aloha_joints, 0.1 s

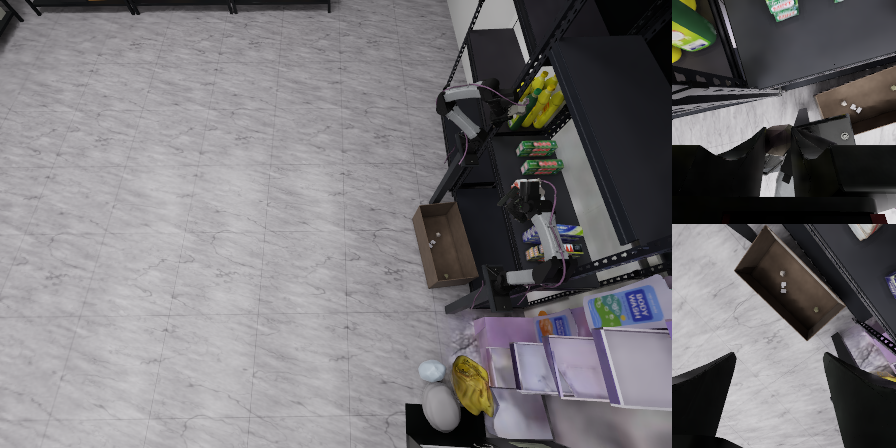R joints 91 79 77 -58 14 41, 14 -83 201, 24 50 -84, 73 -65 -18, 86. L joints -34 23 61 -88 -18 -10, 76 405 209, 67 -8 -73, -26 -96 -13, 23. Camera -775 -710 1487, 0 40 -92, 100 -1 0
[-0.602, 0.404, 1.058, -1.533, -0.319, -0.175, 0.26, 1.580, 1.370, 1.342, -1.007, 0.243, 0.724, 0.99]

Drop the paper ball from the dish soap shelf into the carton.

[-0.750, 0.484, 1.073, -1.474, -0.261, -0.251, 0.19, 1.596, 1.397, 1.324, -1.011, 0.263, 0.741, 1.00]
